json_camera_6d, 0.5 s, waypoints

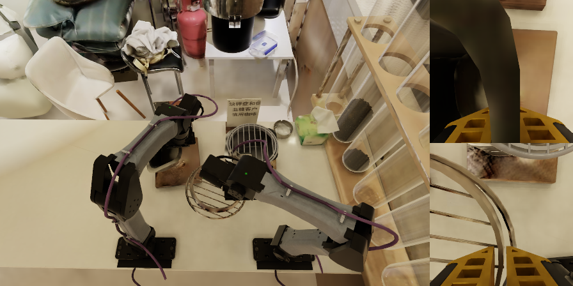R 81 136 748, 12 19 97, 99 -2 -12, 6. L -131 0 900, -15 27 95, 98 -10 18, 10. Camera 905, -2 -52 -86
{"right": {"position": [0.081, 0.136, 0.748], "rotation": [0.005, -0.982, 0.190, 0.993, -0.018, -0.119], "gripper": 0.006}, "left": {"position": [-0.131, 0.000, 0.900], "rotation": [-0.145, -0.959, 0.244, 0.978, -0.101, 0.183], "gripper": 0.010}}

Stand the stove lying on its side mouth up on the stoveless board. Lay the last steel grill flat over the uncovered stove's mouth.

{"right": {"position": [0.082, 0.134, 0.745], "rotation": [0.007, -0.983, 0.186, 0.994, -0.014, -0.112], "gripper": 0.000}, "left": {"position": [-0.114, -0.009, 0.882], "rotation": [0.042, -0.975, 0.217, 0.975, 0.087, 0.202], "gripper": 0.000}}
